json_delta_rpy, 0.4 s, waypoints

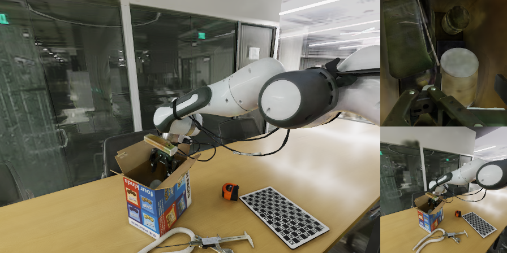R 764 281 171, 2 35 -94, 82 53 22, 71. Camera 62 431 608, 88 -38 -30, -40 -91 -3

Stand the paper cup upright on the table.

{"arm": {"position": {"x": -0.9, "y": 4.8, "z": -21.7}, "rotation": {"roll": 3.1, "pitch": -3.5, "yaw": 1.0}}}
